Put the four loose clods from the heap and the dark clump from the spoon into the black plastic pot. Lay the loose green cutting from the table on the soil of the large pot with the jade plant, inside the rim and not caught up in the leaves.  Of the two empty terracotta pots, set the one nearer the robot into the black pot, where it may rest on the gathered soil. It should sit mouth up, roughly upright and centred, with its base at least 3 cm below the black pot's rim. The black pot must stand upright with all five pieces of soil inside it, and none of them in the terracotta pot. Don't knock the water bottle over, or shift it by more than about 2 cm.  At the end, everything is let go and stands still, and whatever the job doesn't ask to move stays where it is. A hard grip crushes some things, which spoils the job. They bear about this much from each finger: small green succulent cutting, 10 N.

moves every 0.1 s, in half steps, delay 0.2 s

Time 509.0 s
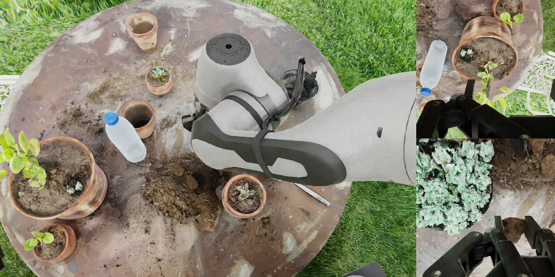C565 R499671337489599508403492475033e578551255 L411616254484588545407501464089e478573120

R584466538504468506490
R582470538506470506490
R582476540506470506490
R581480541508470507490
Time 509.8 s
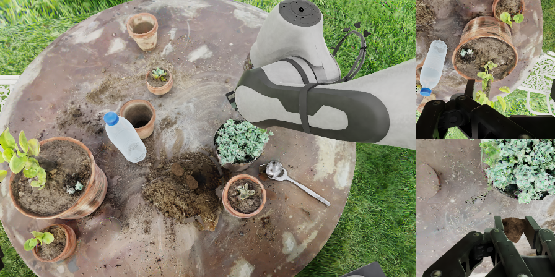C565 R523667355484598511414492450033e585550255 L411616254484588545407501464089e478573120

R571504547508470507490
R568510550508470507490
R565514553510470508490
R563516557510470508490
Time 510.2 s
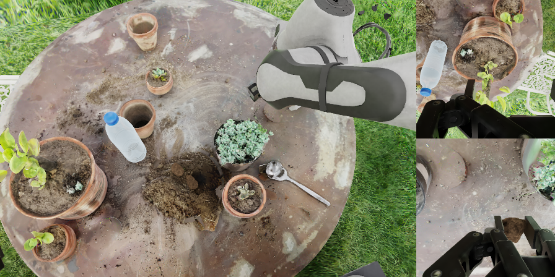C565 R535667363481597513421493439033e587550257 L411616254484588545407501464089e478573120

R562516560510470508490
R561516564510470508490
R560516566510470508490
R560518568513470506490
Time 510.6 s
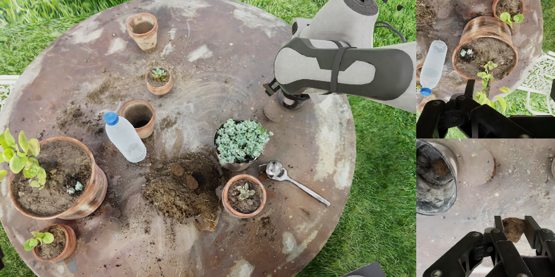C565 R547671370478597514430495429033e589552262 L411616254484588545407501464089e478573120

R556518567513470506490
R536510552510478508490
R529508547508482507490
R522504543506484506490
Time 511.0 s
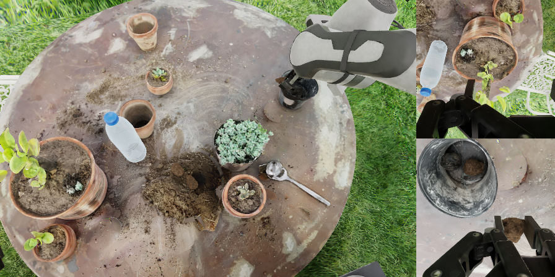C565 R558676379475596516440498420033e590555268 L411616254484588545407501464089e478573120

R520502540506486506490
R517502537506488506490
R513500532504490508490
R508498526504490508490
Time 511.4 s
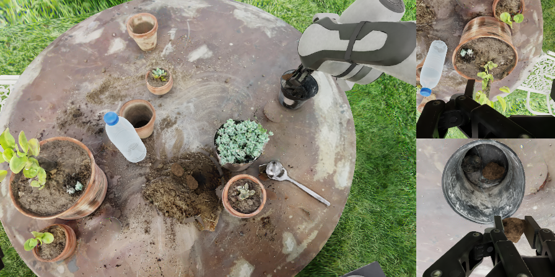C565 R564679384474595517445500417033e592557273 L411616254484588545407501464089e478573120

R503494522504490508490
R498490518504492508490
R497490516502494507490
R497490516502494507490
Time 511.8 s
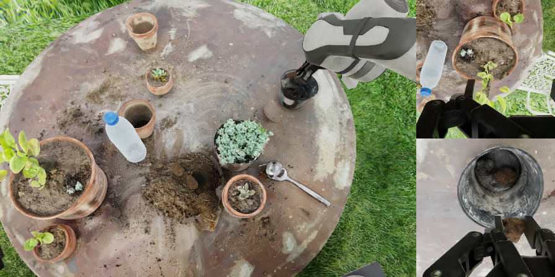C565 R567681387474595517447501415033e593559276 L411616254484588545407501464089e478573120

R499492516502494507490
R498490514502494507490
R492488510502496507490
R489486507500496506490
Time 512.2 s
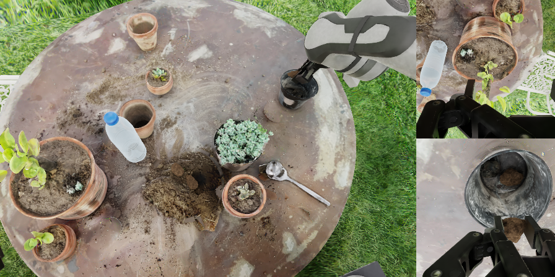C565 R569682389474595518447501415033e593560277 L411616254484588545407501464089e478573120

R486484504500496506490
R486482504500496506490
R487482502500496506490
R487484500500496506490
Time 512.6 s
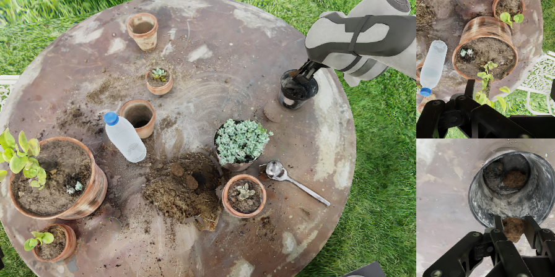C565 R569682390474595518447501415033e593560278 L411616254484588545407501464089e478573120

R492488497498496506490
R497492495
R499496496
R499498496
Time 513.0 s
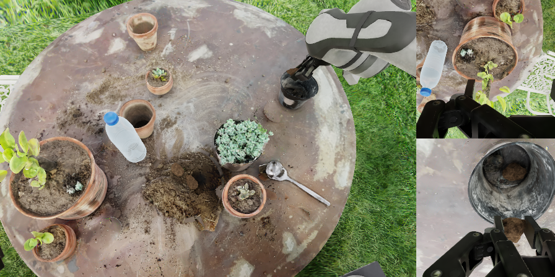C565 R568681391471594518449501414033e593560278 L411616254484588545407501464089e478573120

R499498496
R499498496
hold
hold
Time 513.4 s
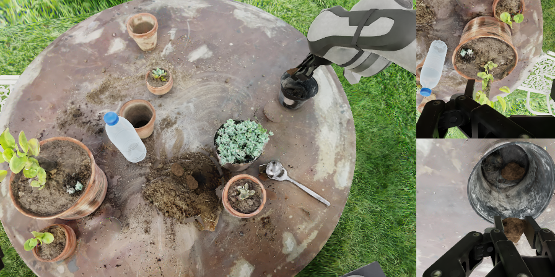C565 R568680390470594517449500414033e594560278 L411616254484588545407501464089e478573120

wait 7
R501532496
R501562498
R501582503
R501592511
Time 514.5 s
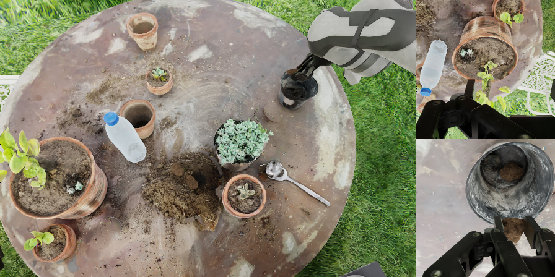C565 R568682389470594516449498414033e594561279 L411616254484588545407501464089e478573120

R501592517
R501578521507500498490
R501562523507500498490
R501540523507500498514
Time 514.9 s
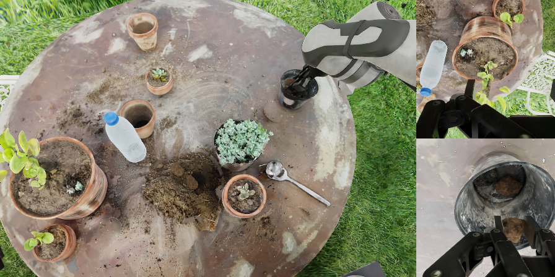C565 R568693387470594514449497414033e594564282 L411616254484588545407501464089e478573120

R501524523507502498507
R498514525506502500507
R498510525506502500500
R498510525506500500500
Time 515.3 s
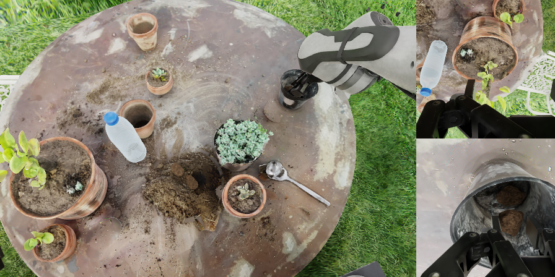C565 R568697387470594515449497414039e594566285 L411616254484588545407501464089e478573120

R500510525507500498500
R499512521
R499512516
R499508510
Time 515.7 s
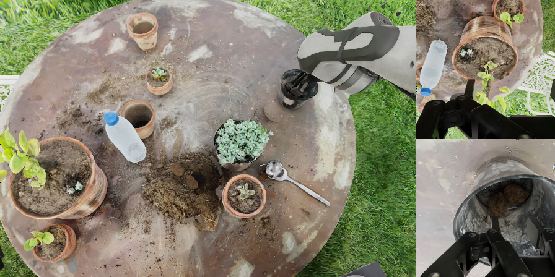C565 R568697389471594517449499414040e594566285 L411616254484588545407501464089e478573120

R500504506
R499458502
R501414498
R475386479496502499511
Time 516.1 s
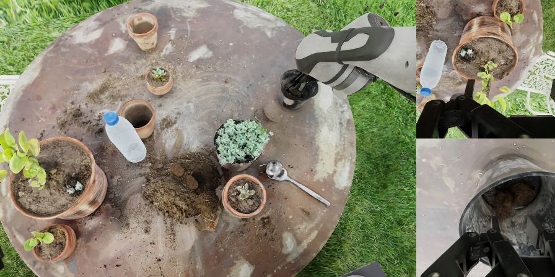C565 R568698390471594518449500414040e594567286 L411616254484588545407501464089e478573120

R450374452489504496511
R432396431485506493509
R424424418484508491500
R429452409484508491500
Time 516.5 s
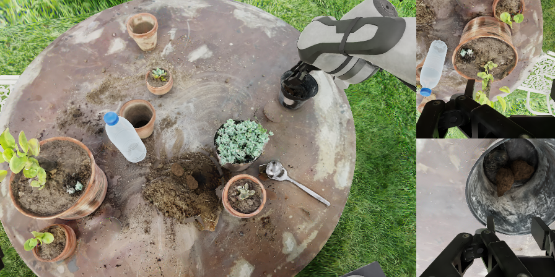C565 R563686392470593519449501414051e593563282 L411616254484588545407501464089e478573120

R436468407485508489500
R441474409485508489500
R445474412485510489500
R443474412485510489500
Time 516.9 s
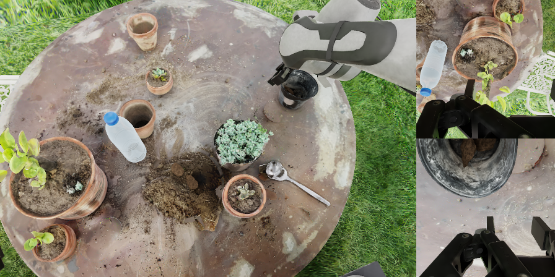C565 R549678385472595516447498415051e589559275 L411616254484588545407501464089e478573120

R443474412487510489500
R444474414487510489500
R445476412487510487500
R444478414487510487500
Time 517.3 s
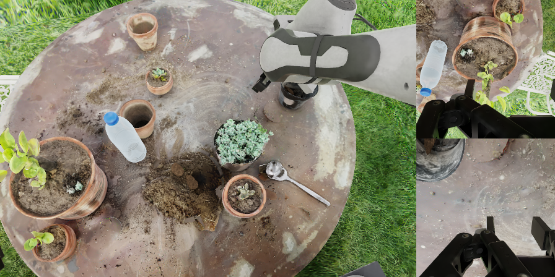C565 R534676376475596512444496417051e585557271 L411616254484588545407501464089e478573120

R446478415487510487500
R446480415487510487500
R446482415487510487500
R448484415487510487500
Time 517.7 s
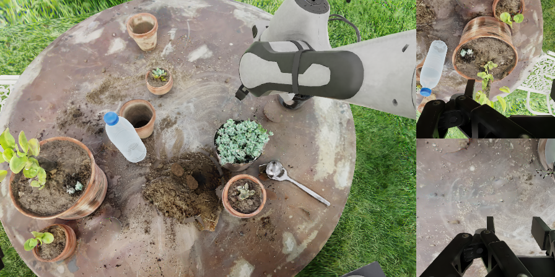C565 R524675368477597509442494419051e582556268 L411616254484588545407501464089e478573120

R448484415487510487500
R447486417490510486500
R448486420490510486500
R448490420490510486500
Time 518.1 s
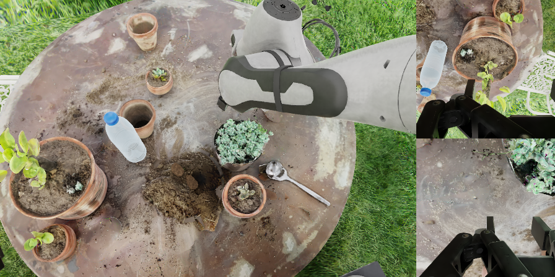C565 R510674358480598505439492421051e578556265 L411616254484588545407501464089e478573120

R448492420490510486500
R452494423490510486500
R454502422490510486500
R457510420490510484500
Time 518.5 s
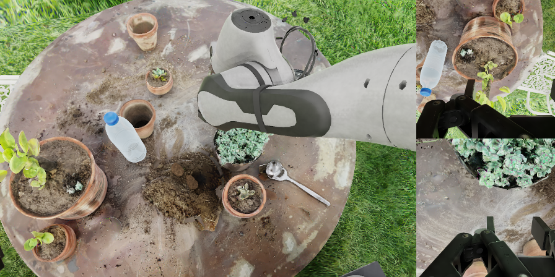C565 R500674349483598503437491423051e576555263 L411616254484588545407501464089e478573120

R461516422490510484500
R462524422490510484500
R464530423490510484500
R466532424492510485500
